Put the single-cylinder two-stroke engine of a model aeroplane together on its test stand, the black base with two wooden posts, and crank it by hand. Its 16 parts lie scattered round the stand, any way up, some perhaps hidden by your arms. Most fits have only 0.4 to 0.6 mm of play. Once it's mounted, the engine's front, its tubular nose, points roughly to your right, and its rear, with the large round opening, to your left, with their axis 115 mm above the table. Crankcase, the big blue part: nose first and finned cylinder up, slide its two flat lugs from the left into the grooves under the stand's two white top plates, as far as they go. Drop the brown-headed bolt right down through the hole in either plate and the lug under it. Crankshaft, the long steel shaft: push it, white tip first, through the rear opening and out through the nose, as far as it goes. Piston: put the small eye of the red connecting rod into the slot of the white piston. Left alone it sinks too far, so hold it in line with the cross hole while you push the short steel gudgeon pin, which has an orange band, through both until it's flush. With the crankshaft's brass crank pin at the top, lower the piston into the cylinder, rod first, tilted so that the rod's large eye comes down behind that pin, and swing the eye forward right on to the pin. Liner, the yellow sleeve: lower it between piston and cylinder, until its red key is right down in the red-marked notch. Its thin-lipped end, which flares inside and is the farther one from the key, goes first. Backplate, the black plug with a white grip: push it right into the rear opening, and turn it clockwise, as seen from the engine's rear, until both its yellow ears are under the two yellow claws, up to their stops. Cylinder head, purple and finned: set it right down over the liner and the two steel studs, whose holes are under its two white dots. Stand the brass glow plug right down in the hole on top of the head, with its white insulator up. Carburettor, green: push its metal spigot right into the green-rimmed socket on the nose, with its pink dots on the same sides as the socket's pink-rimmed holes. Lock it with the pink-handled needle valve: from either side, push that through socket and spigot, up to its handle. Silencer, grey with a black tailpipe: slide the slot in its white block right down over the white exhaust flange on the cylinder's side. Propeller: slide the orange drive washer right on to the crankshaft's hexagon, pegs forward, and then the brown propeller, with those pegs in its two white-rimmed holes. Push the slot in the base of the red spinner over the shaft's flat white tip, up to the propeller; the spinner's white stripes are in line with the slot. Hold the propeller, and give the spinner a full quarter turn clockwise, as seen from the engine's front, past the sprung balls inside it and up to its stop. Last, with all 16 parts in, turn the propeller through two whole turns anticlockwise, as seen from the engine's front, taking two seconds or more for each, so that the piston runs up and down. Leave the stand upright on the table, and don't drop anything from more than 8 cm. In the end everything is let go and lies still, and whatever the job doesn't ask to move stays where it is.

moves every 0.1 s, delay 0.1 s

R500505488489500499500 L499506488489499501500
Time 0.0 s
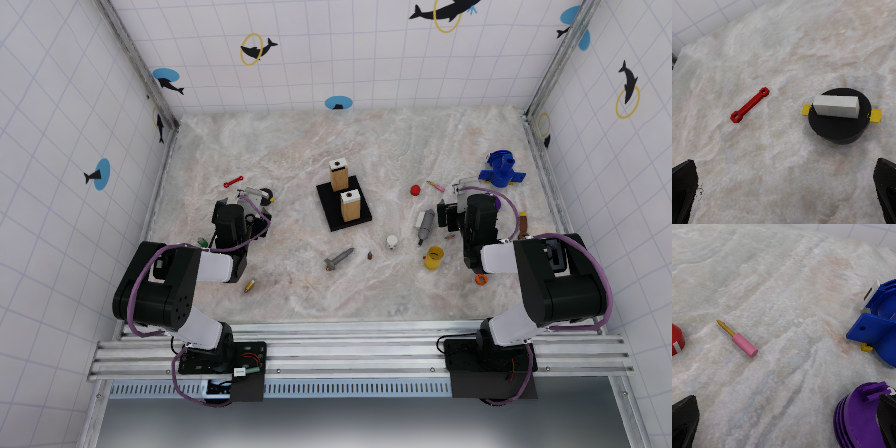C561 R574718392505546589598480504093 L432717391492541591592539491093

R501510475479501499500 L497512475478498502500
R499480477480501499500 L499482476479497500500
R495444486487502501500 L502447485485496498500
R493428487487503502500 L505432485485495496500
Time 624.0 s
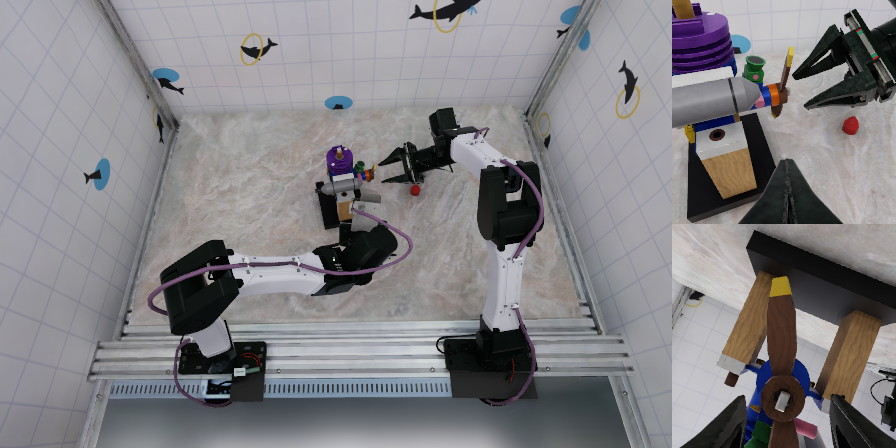C561 R523709406412548504519541411044 L512691370515528595599499485000

R520521494515495464500
R521522494519493457500
R523517495521490452500
R530514495521489449500
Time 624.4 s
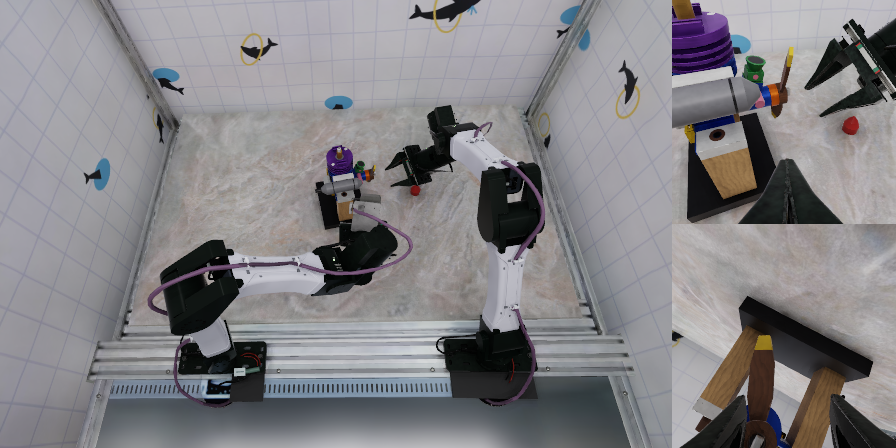C561 R528715406431572510536546419044 L512691370515528595599499485000

R539510497520489447500
R545505500520489446500
R546495506521491447500
R544488511523492448500
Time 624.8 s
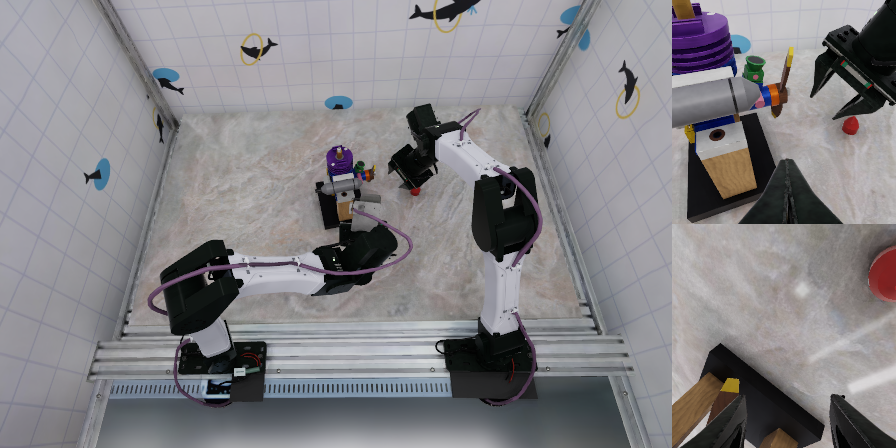C561 R533718407468592523565539435044 L512691370515528595599499485000

R541499506520492451500
R537512501516493454500
R532521495510494461500
R527522493507495468500
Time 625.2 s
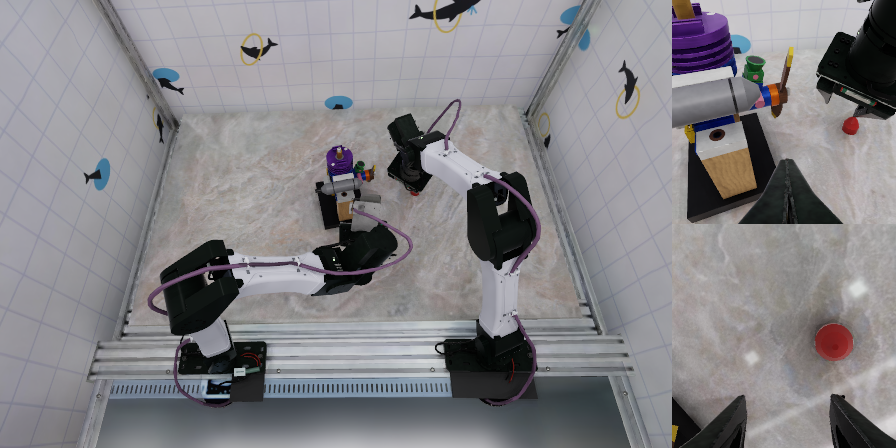C561 R541720407505593537583516447044 L512691370515528595599499485000

R521511498506497478500
R517504502505499486500
R513498505504500491500
R511498503502500493500
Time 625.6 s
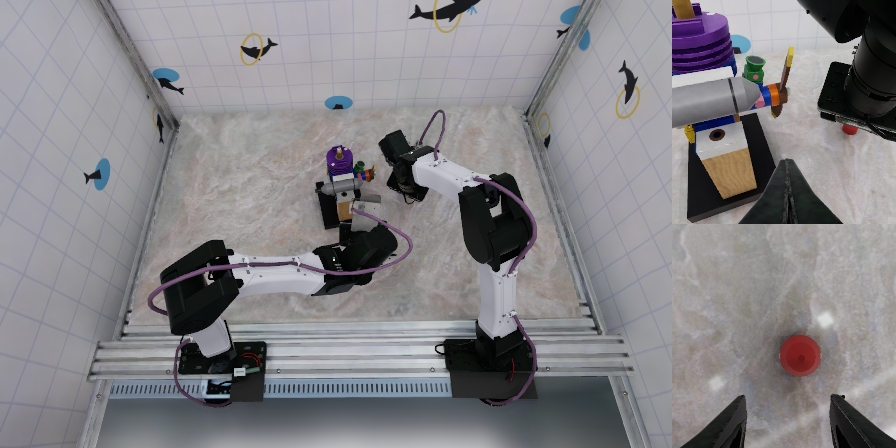C561 R544725405519589541587504451044 L512691370515528595599499485000

R510500500501500494500
R509500500501499494500
R508500499500500495500
R506500499500500496500
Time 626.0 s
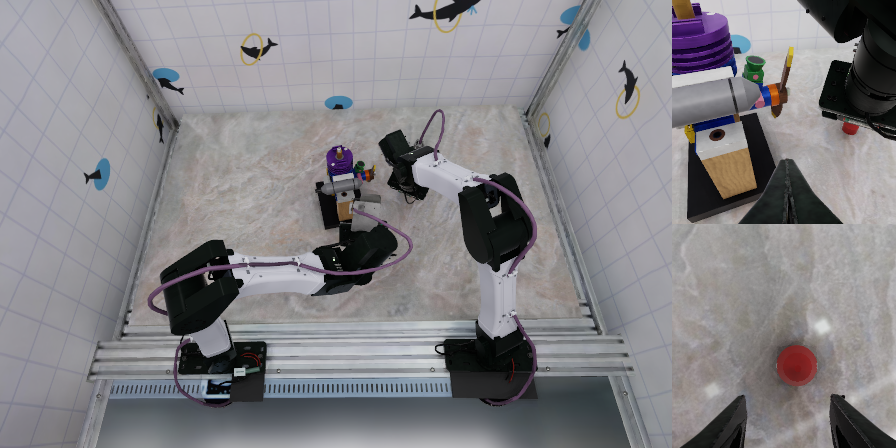C561 R545724406522588543587502451044 L512691370515528595599499485000

R504500499
R502501498
R501501498
hold
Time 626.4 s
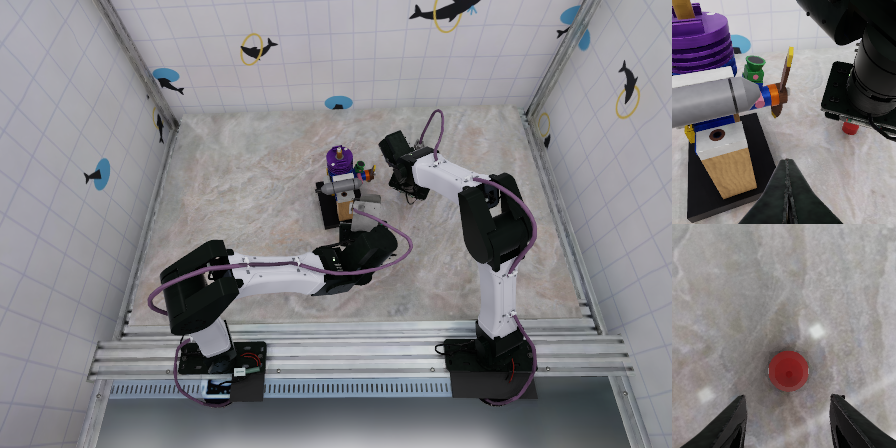C561 R547724406525587543587499451044 L512691370515528595599499485000

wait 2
R501507503
R503512506
R503516509
R503520510500500501500
R504523509
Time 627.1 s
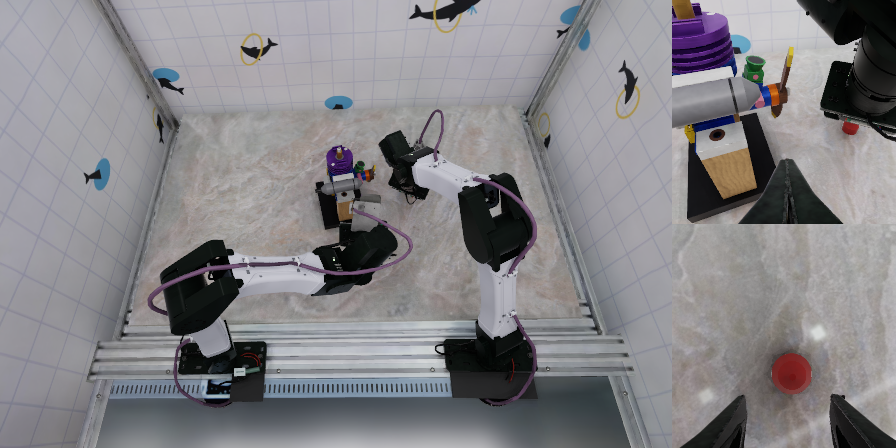C561 R546724407524586544588500452044 L512691370515528595599499485000

R505523508
R505522506
R504522506
R505523505
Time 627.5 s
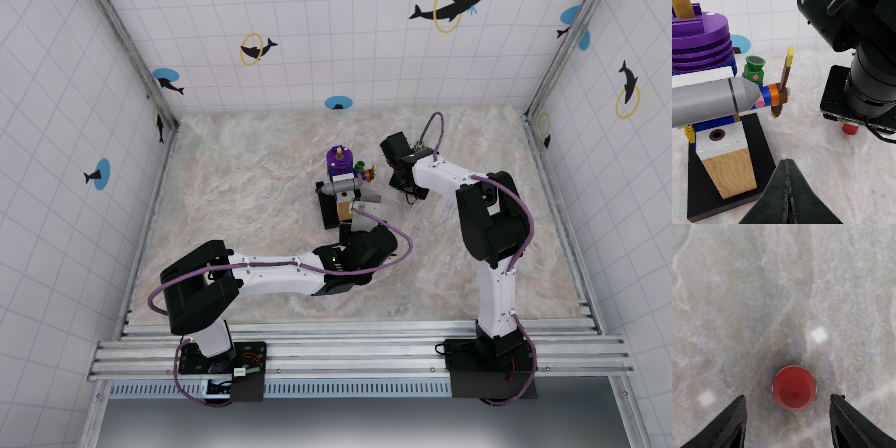C561 R547727409524586545588501452044 L512691370515528595599499485000

R505523504497500501500
R504521503497500501500
R502518502497500501500
R501516502497500501500
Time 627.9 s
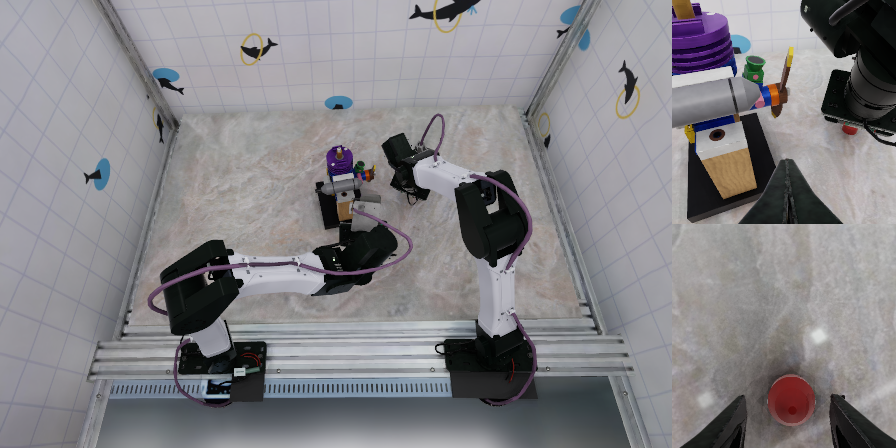C561 R548729410525586545588500452044 L512691370515528595599499485000

R501516501497500501500
R501516501497500501500
R501515501497500501500
R501513501
R500507501
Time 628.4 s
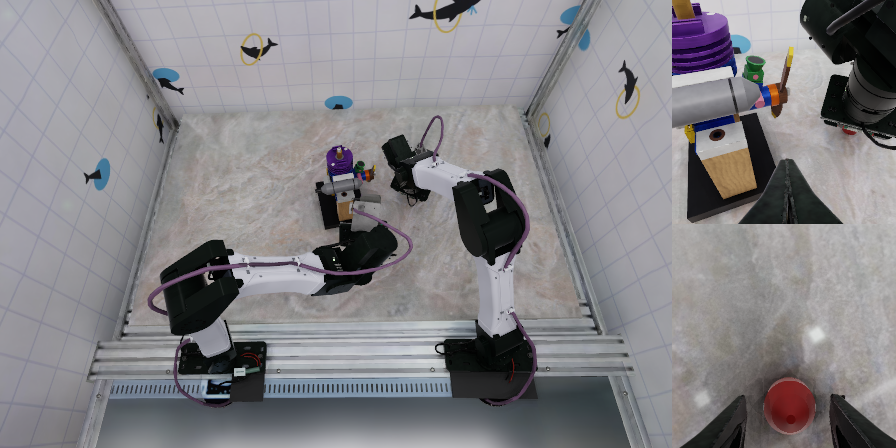C561 R549732410525586543587499452044 L512691370515528595599499485000

R498501502
R497499502
R498499501
R498499501
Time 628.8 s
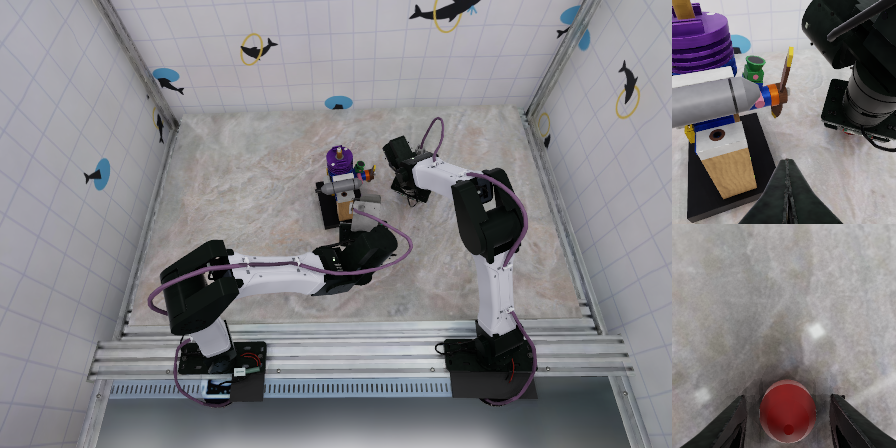C561 R549733410524587542588499452044 L512691370515528595599499485000

R499499501
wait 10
R499499501500500500494
R500499501500500500494
R500500500500500500488
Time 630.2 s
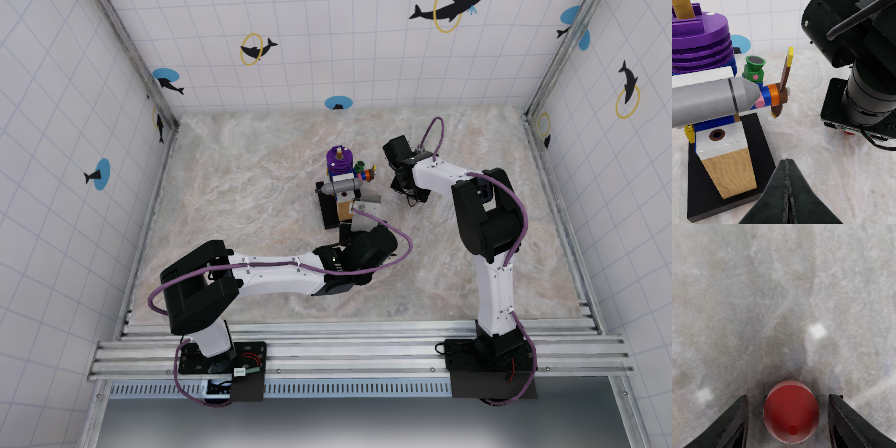C561 R549733410524587543588500452040 L512691370515528595599499485000

R500501498500500500488
R500501498500500500488
R501501498500500500488
R501501498500500500488
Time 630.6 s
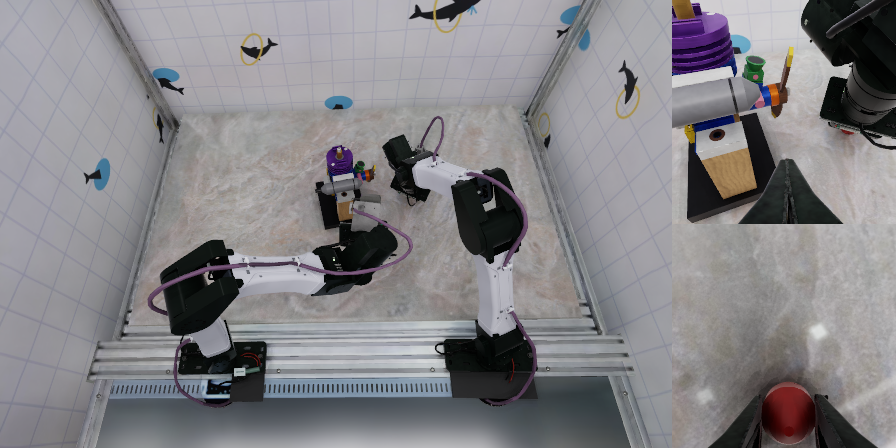C561 R548733410524587543588500452027 L512691370515528595599499485000

R500501498500500500488
R501501498499500500494
R501501498499500500494
R501501498499500500494
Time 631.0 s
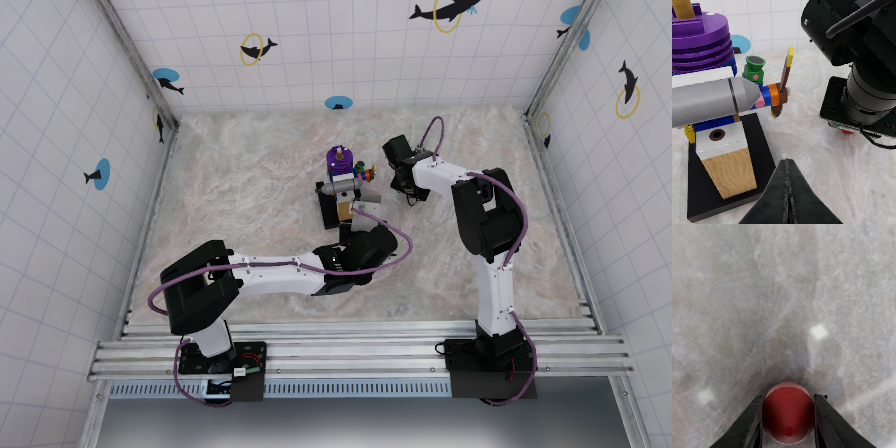C561 R548733410524587543588500452027 L512691370515528595599499485000

R501501498499500500504
R501501498
R501501498
R501501498
R501501498
R501501498
R501501498
hold
hold
R501501498
R501501498
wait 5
R497490501501501503500
R493480504502501507500
R487469509507502517500
R482458514512503527500
R477445519518503538500
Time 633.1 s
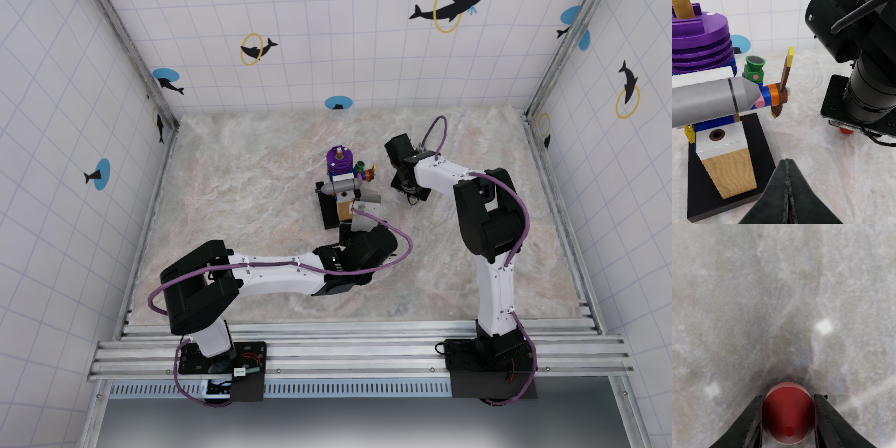C561 R548732410518589542587506451027 L512691370515528595599499485000

R473435525524504546500
R466435537528502551500
R459439545530499553500
R454445550530494554500
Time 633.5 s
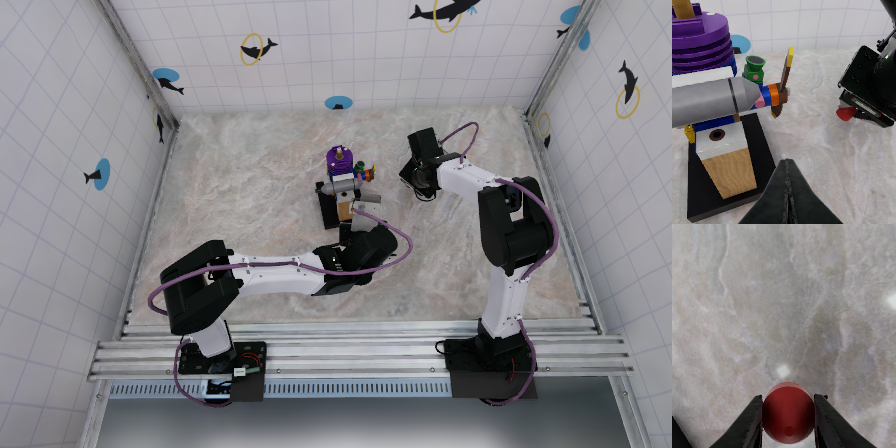C561 R544723412487584552575543449027 L512691370515528595599499485000

R453446550530490554500
R456441543530484553500
R460443533529479551500
R468447512528472547500
